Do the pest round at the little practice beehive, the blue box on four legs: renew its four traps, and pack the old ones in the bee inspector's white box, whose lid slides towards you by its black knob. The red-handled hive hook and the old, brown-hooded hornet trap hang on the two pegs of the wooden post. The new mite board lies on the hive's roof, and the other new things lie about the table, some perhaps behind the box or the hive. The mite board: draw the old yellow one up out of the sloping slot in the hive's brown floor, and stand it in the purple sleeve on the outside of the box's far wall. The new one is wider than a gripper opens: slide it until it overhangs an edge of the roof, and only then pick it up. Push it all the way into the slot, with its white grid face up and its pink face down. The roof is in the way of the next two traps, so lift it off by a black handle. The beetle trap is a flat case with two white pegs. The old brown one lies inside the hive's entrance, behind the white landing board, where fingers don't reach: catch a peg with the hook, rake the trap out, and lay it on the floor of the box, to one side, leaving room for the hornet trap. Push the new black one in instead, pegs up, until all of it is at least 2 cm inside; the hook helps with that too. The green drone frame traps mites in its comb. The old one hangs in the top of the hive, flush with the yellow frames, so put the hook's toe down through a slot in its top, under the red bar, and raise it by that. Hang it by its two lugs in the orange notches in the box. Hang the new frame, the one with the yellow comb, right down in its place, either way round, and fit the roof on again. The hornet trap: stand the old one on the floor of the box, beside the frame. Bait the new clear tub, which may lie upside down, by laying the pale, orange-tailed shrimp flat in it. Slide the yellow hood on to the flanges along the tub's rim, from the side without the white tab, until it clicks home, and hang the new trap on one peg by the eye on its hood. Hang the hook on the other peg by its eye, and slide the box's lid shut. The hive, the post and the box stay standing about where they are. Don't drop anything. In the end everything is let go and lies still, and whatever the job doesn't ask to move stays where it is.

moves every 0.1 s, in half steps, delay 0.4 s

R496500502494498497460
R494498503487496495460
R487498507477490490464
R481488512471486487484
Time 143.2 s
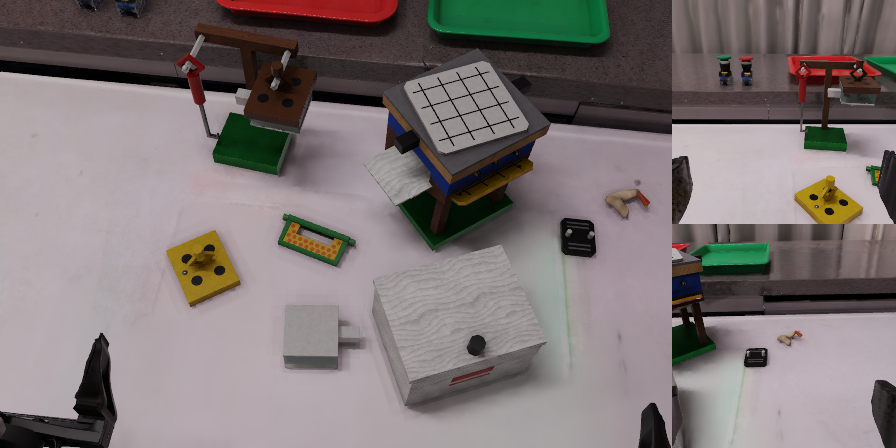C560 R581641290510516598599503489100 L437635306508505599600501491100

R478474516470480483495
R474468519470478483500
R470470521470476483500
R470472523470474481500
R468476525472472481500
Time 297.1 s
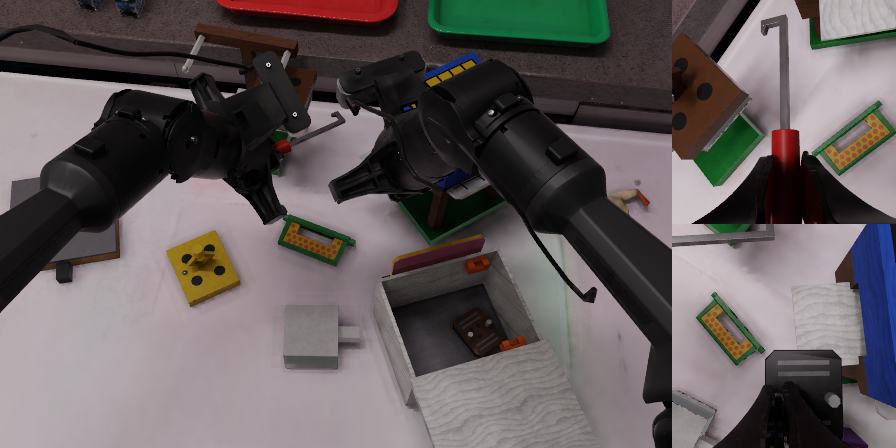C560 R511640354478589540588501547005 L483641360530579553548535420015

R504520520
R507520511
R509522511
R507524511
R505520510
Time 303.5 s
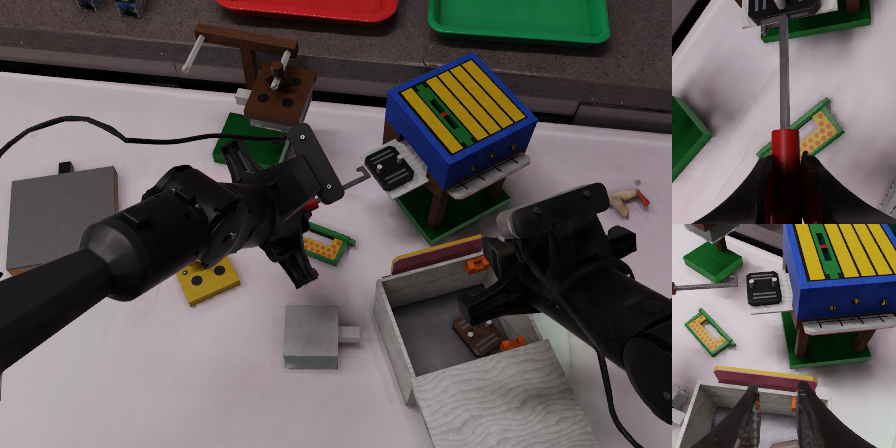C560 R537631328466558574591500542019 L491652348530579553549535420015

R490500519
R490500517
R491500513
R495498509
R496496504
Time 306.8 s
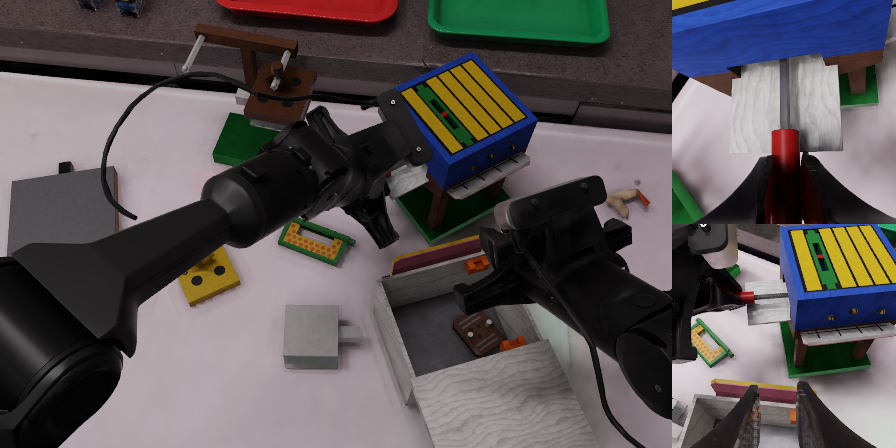C560 R537631331466556575591501541019 L511653360530579553548536420015

L473478489
L475478493
L477480494502500498490
L479482494
L479484492
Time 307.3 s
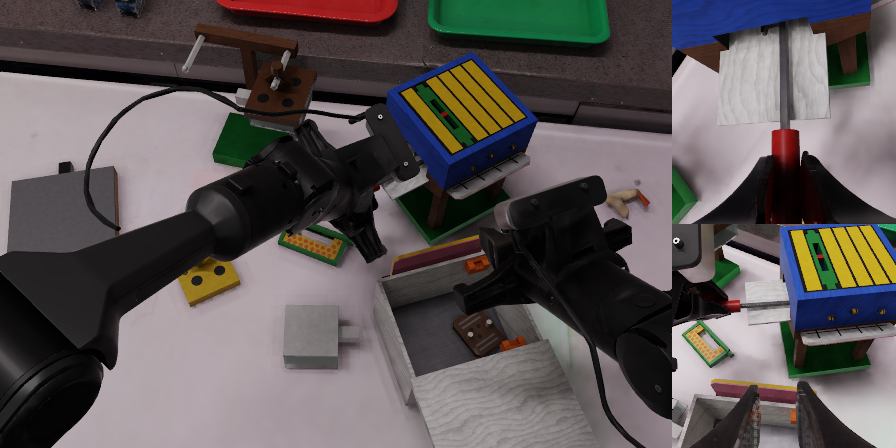C560 R537631331466556575591501541019 L507655356529580552548535420015

L481488492
L485488493
L489486495
L490486497
L492486497
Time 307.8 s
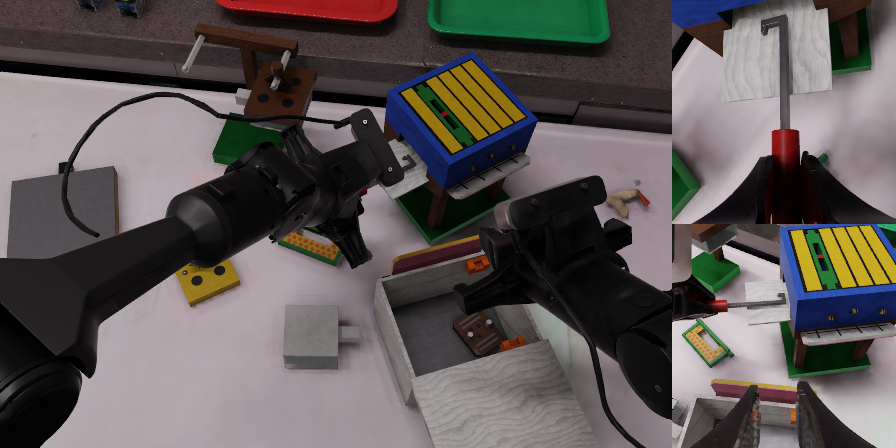C560 R537631331466556575591501541019 L504655355529580553547536419015

L492486497
L492484497
L494486499
L498488500
L498494500
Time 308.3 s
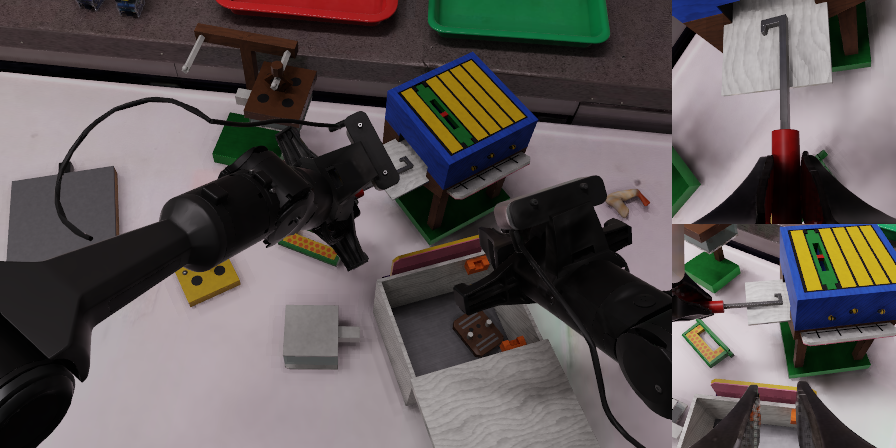C560 R537631331466556575591501541019 L503655354530580553547536420015

hold
hold
hold
hold
R487498509508496501500 L489484493
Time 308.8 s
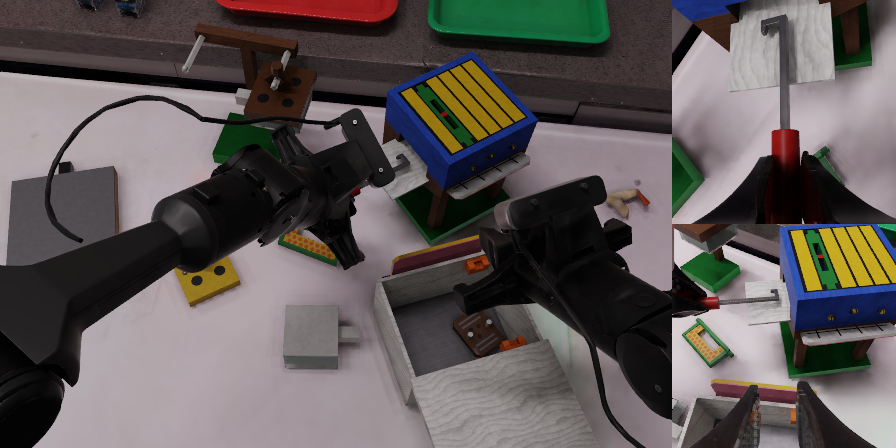C560 R537631331466556575591501541019 L502654354530579553548536420015

R472498521514492501500 L476468484
R449496535523486504500 L470464479495490492490
R436496543529480507500 L469468477490482485490
R444492538527482507500 L478480482488482483490
R438490539526478513500 L480488486488478479490
R432490541524476516500 L483490490486474477490
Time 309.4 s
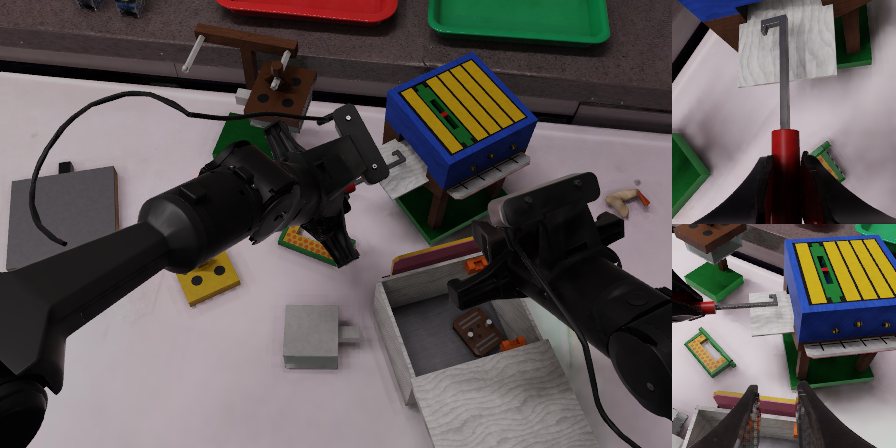C560 R533630334463551577590499544019 L499649353530579554549536420015

R439486534522478516500 L487494491488476479490
R440484538522476520500 L487492493485472475490
R438482543521474524500 L483492494485468471490
R457482533516480518500 L488496497488476479490
R468480523512484517500 L488496499486474477490
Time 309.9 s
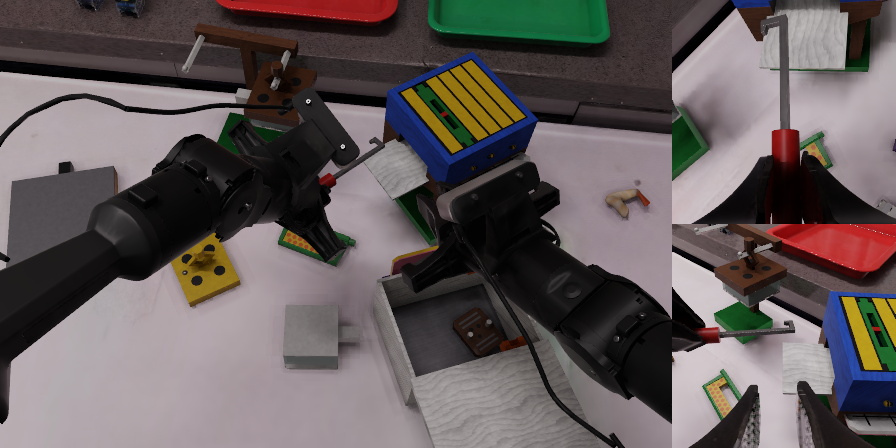C560 R520632342448536578582496557019 L495644350533578553564523427015

R478478520510488515500 L488494499485472473490
R488476517507492513500 L484492500483466468490
R497476510505498510500 L484490502480464466490
R505476506505502508500 L484492504480464466490
R509476505505504508500 L484492506480464466490
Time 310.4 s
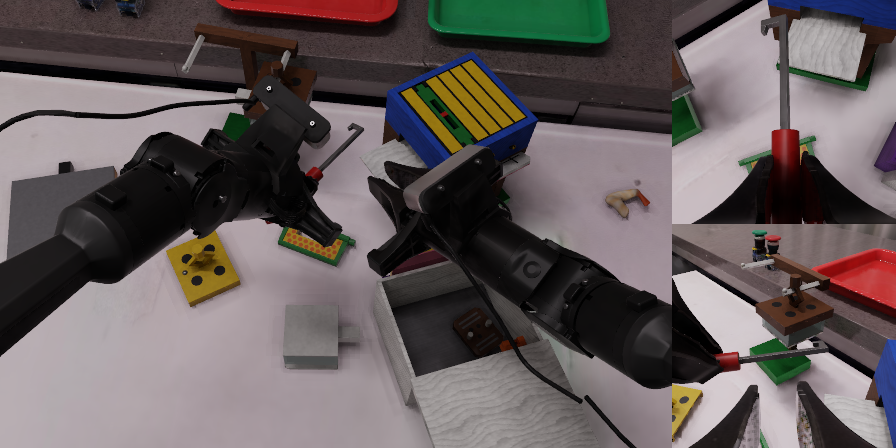C560 R509633348434524571573499568019 L492641349535577553578507438015

R509476505505504508500 L484496506478464466490
R511476505505504506500 L486496505478464466490
R511478505503504506500 L486498505478464466490
R508482503502504504500 L487498507478464466490
R504484502 L487500509476464464490
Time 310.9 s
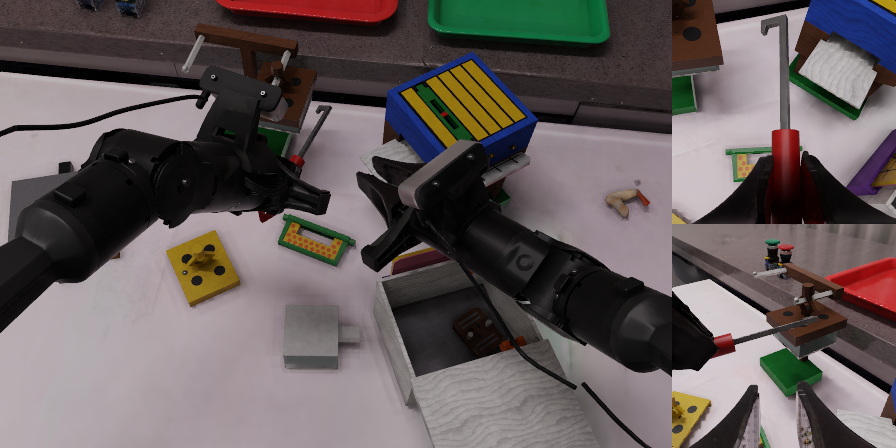C560 R508632349431522569571500571019 L488637350539574554590483459015

R502488500 L487500509476464464490
R500494500 L487502509476464464490
L487504509476464464490
L487506509476464464490
L489506511474466464490
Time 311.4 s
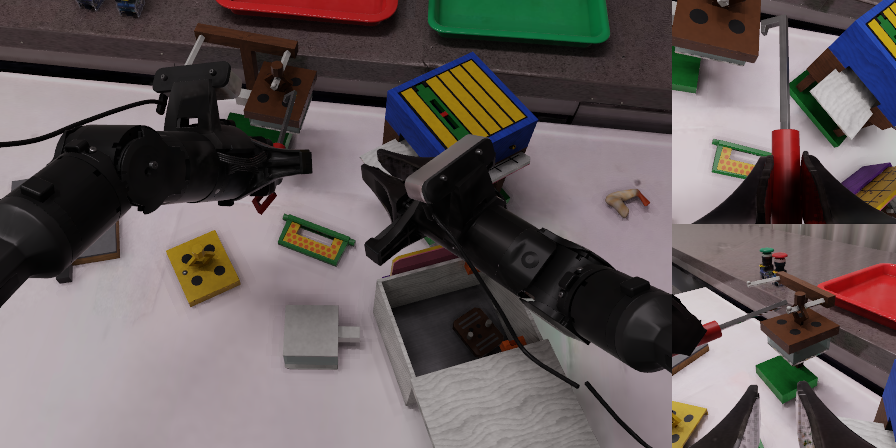C560 R509630350432520571572501569019 L485634351542572555590460485015

L489506511474466462490
L489508513474466462490
L491510513474466462490
L491514513472466463490
L491518513470466463490
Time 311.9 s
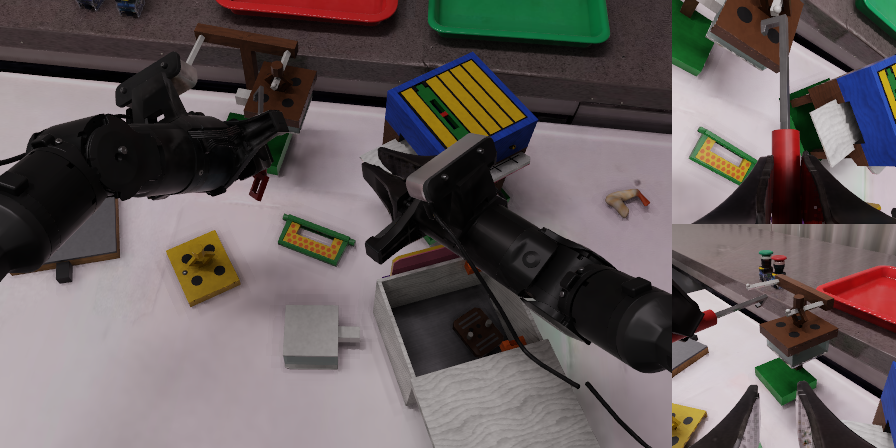C560 R509630350432519571572500569019 L481633354544570556580441512015

L491520515470466463490
L492524517470468463490
L492528517470468461490
L492530517468468461490
L492530517468468461490
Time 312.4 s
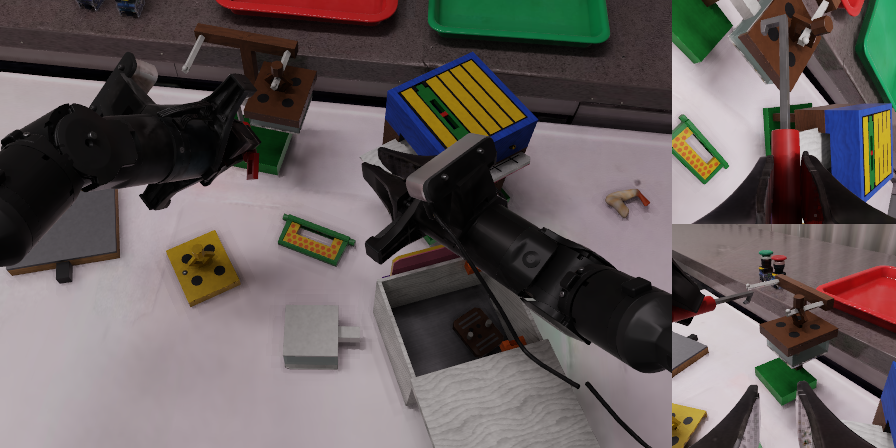C560 R509630350432519571572500569019 L478631357546566559559427536015

L492530517468468461490
L492530517468468461490
L492532517468468459490
L492534517468468459490
L492534517468468459490
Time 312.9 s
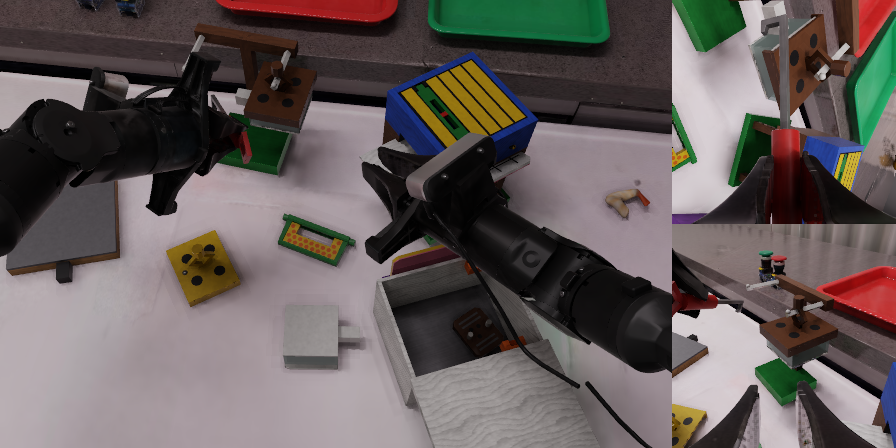C560 R509630350432519571572500569019 L475631360548564560532424556015

L492534519468468459490
L492536519467468457490
L490536519467468457490
L490536517467470457490
L490536517467470457490
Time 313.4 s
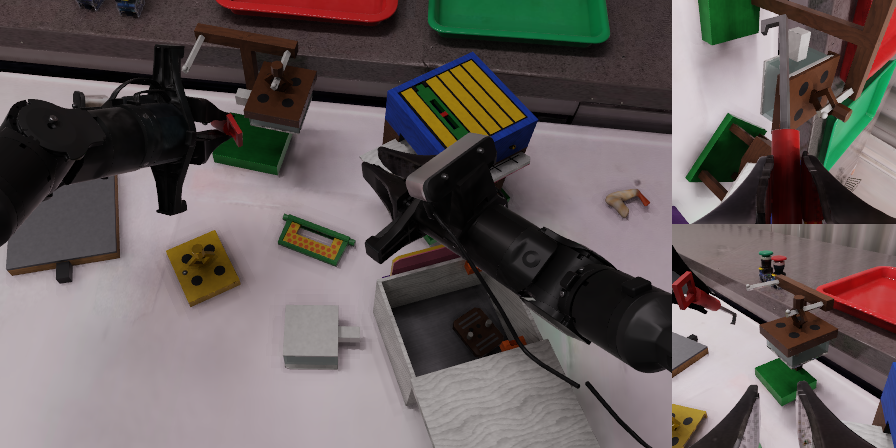C560 R509630350432519571572500569019 L471634364549562561501429571015

L492536517467470457490
L493536515467470455490
L493538515467470455490
L491536515469470453490
L491538515469470453490
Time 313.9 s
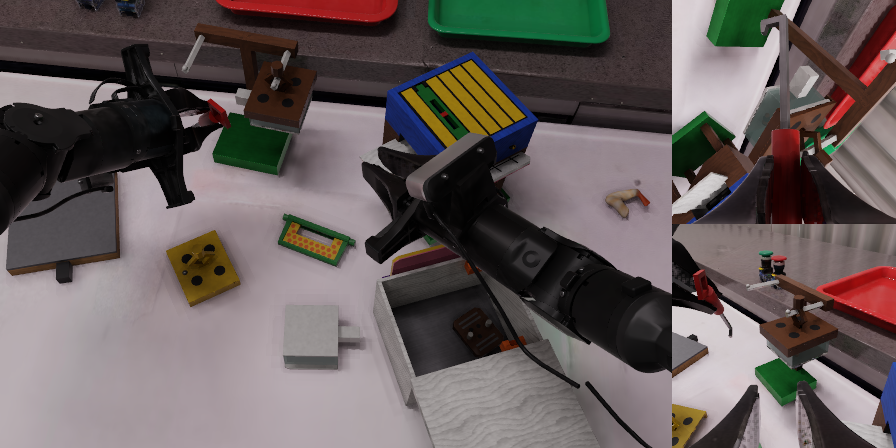C560 R509630350432519571572500569019 L467637369549560563470443577015

L491538515469472453490
L490538517469472453490
L491538515469472453490
L491536515471472453490
L492534517473472453490
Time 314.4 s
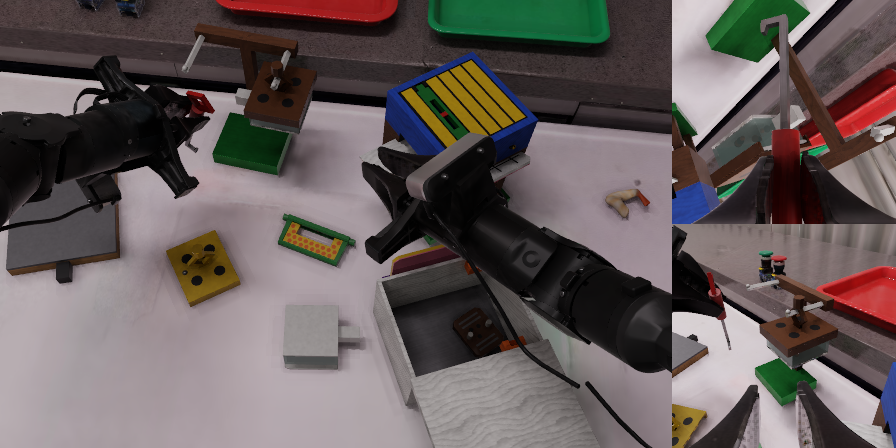C560 R509630350432519571572500569019 L461642374547559566442464573015

L498528524478478458490
L505522530482486466490
L513512531487492471490
L518504520492496477490
L522500516494500481490
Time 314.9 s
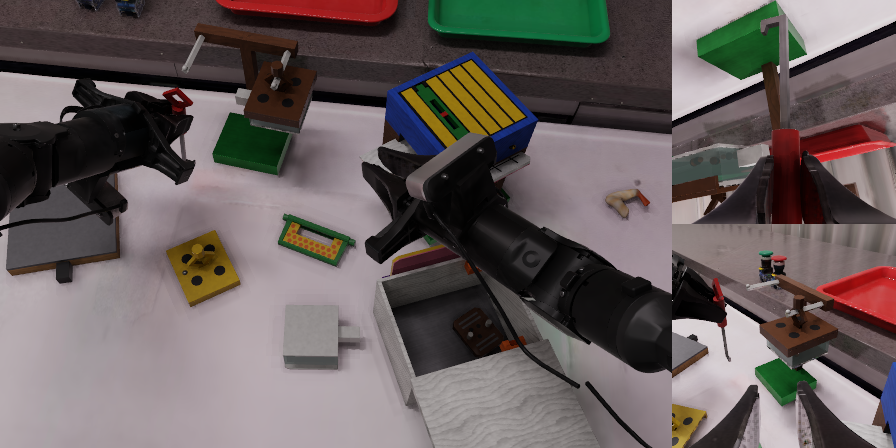C560 R509630350432519571572500569019 L455649378544559568422488561015

L526498513496502484490
L528496515496504484490
L529496513496506484490
L529496513496506484490
L531498513495506486490
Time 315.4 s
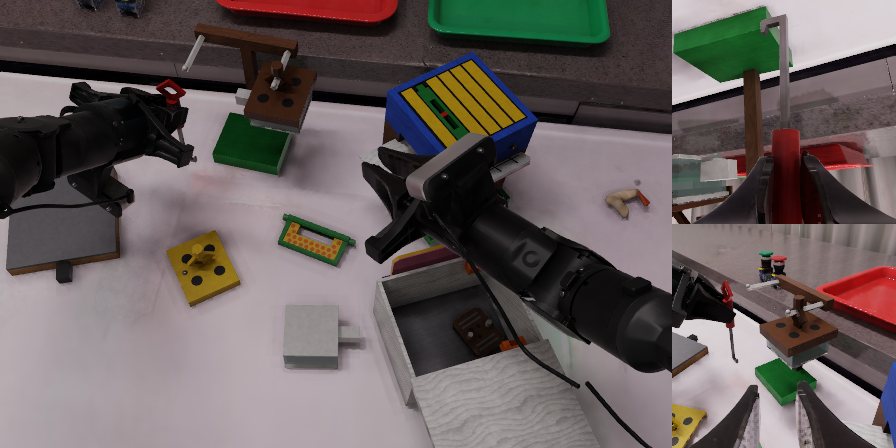C560 R509630350432519571572500569019 L453650384542559569417494556015

L531498507495506486490
L530500501495508486490
L530500495497508486490
L530500495497508486490
L530498495497508486490
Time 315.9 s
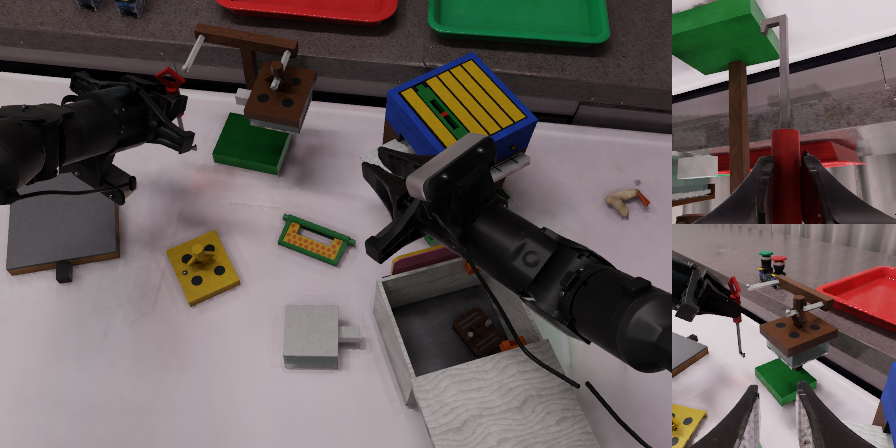C560 R509630350432519571572500569019 L453650387542558570416494554015

L530498495497506486490
L526496495497506488490
L520496496497506490490
L512496497497504492490
L506498497
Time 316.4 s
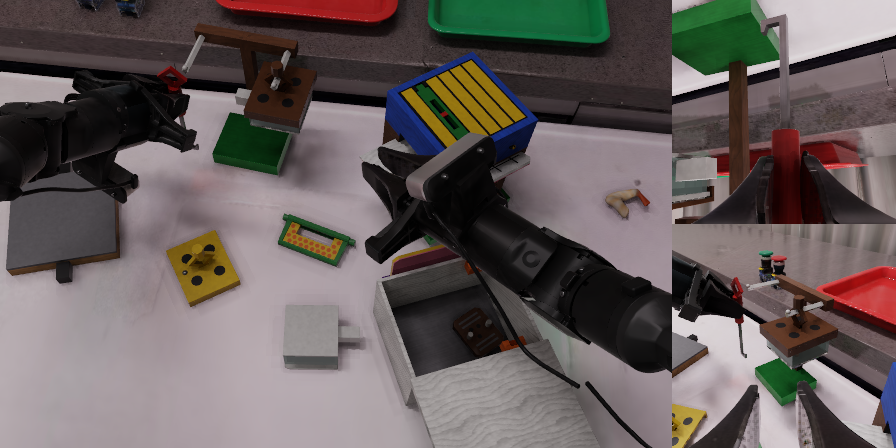C560 R509630350432519571572500569019 L454651387543558569417496555015

hold
hold
hold
L499500506
L501500510502500502490
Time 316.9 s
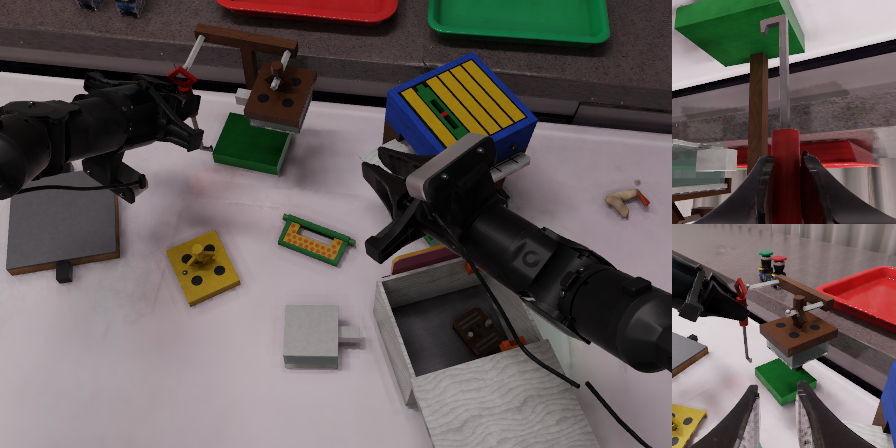C560 R509630350432519571572500569019 L457650387547557567418501557015

L501500508
L500502504
hold
hold
hold
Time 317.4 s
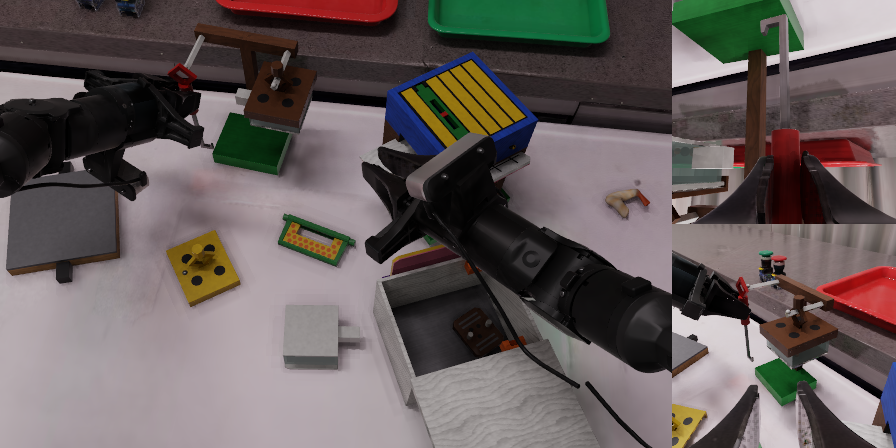C560 R509630350432519571572500569019 L457650388548557567418501557015

L501500508
L501500514
L501500512
L499502506
hold
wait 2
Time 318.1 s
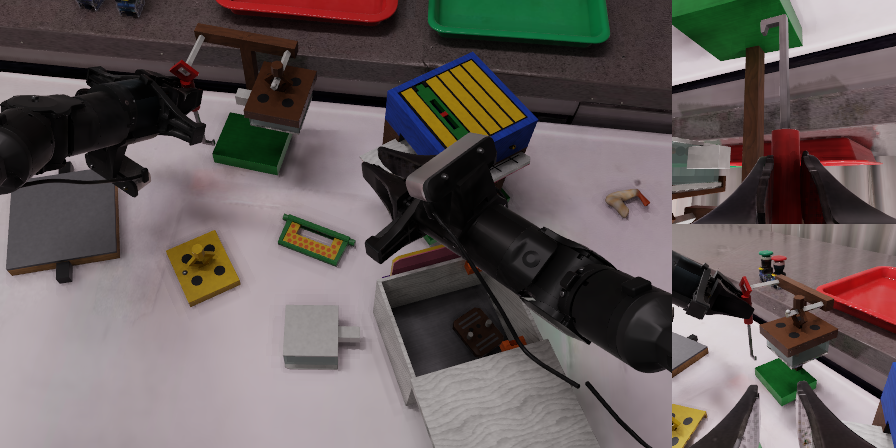C560 R509630350432519571572500569019 L458650390548556568418500558015

hold
L499500506502500502490
L501500510
L503500512
L503498514504502500490
L504498516502500500490
L504498516500500502490
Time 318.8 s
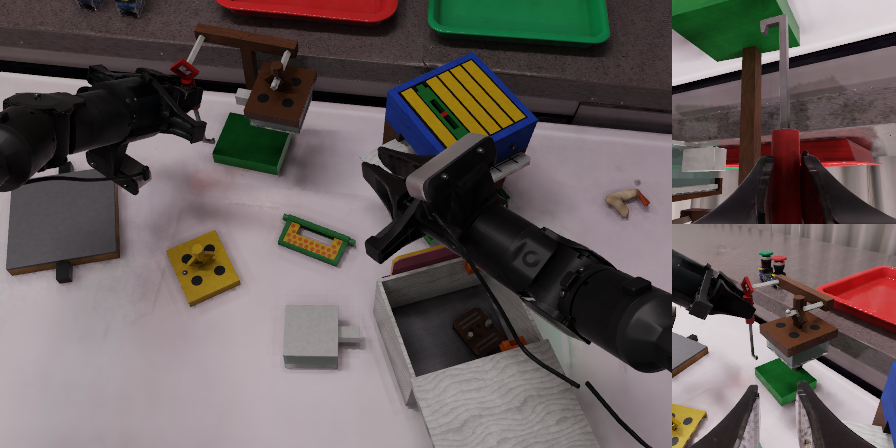C560 R509630350432519571572500569019 L457650390547556568418500557015

L503498512
L503504508
L503510506498498500490
L500508504
L500504504
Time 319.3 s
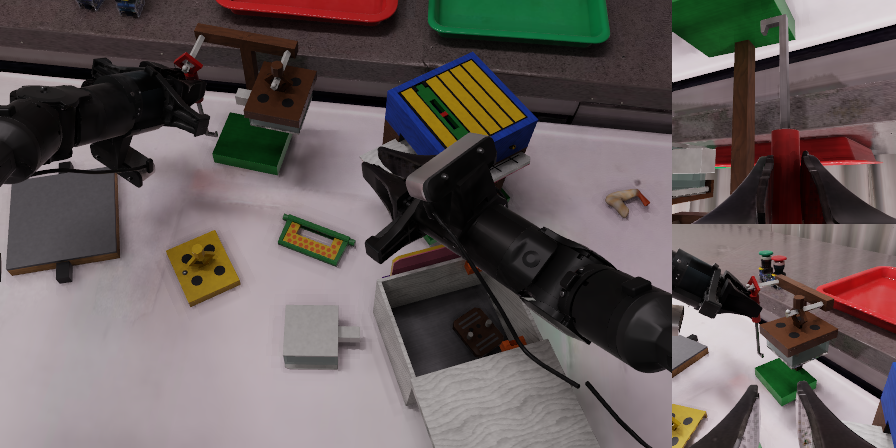C560 R509630350432519571572500569019 L458650393547556568418499558015

hold
hold
hold
hold
L500498500500500500520
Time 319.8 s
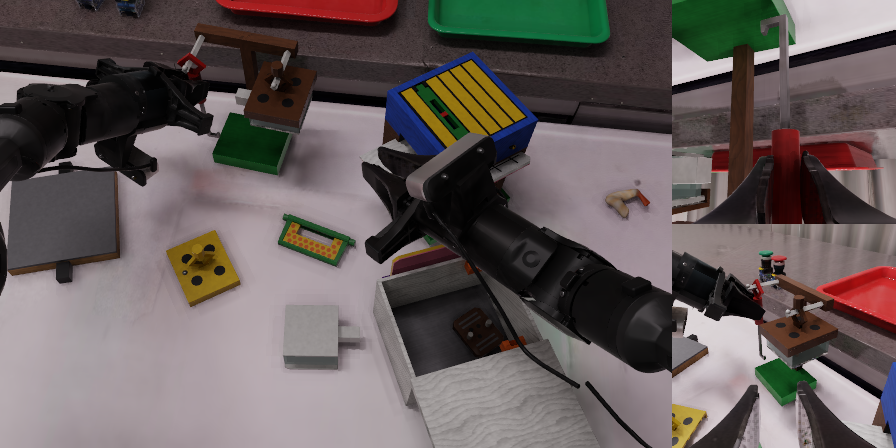C560 R509630350432519571572500569019 L459652394547557567418500557015

L500498500500500500520
L500498500500500500516
hold
hold
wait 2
L488488483
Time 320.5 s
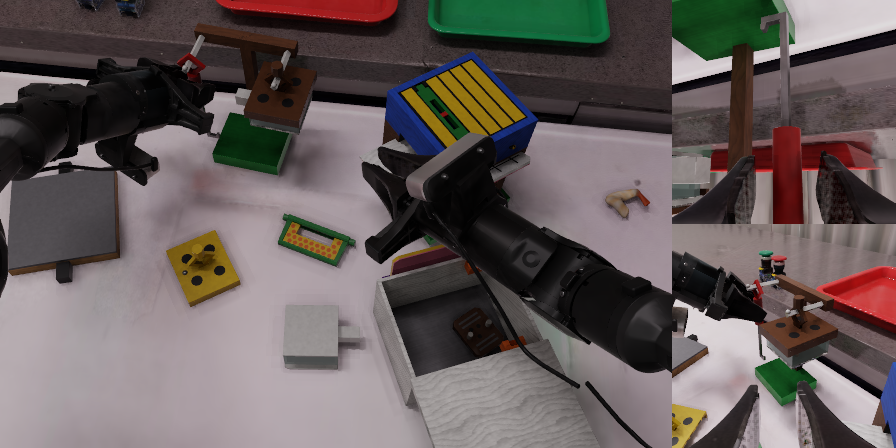C560 R509630350432519571572500569019 L459652394547557568418500557034

L479478468
L473478455504504516500
L469482449507508529500
L474496460510510543500
L477506472513510549500
L480512482515512551500
L484512484515514551500
L484512486517514552500
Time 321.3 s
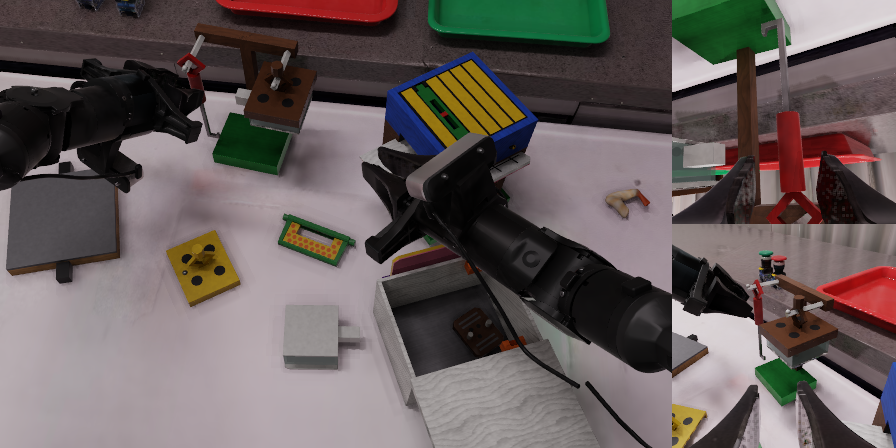C560 R509630350432519571572500569019 L455648387543560568420489560034

L483510488517512552500
L481508490518514554500
L481506492518514554500
L481504494520514554500
L481504496520514556500
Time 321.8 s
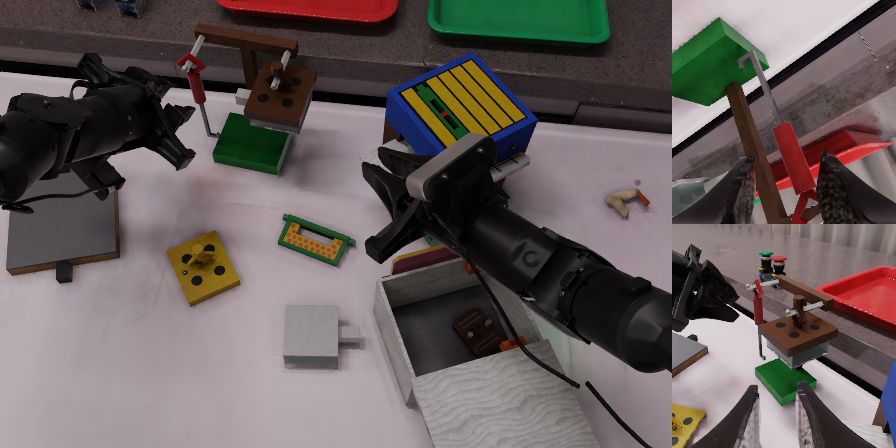C560 R509630350432519571572500569019 L454649384531564570435460565034

L480502498520516556500
L480498498520516556500
L480496500522516558500
L480496500522516558500
L480494502524516558500
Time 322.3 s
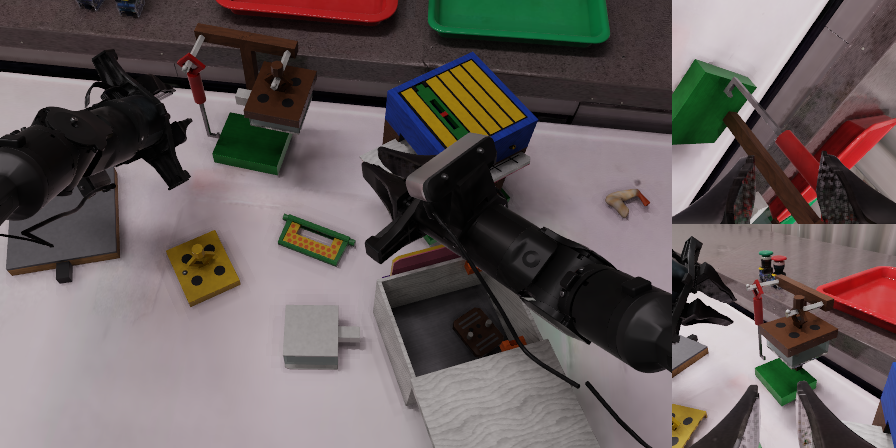C560 R509630350432519571572500569019 L453649382520564574458437566034

L480492504524516558500
L483488506526518558500
L485486508526518560500
L485484510528520559500
L487482509528520559500
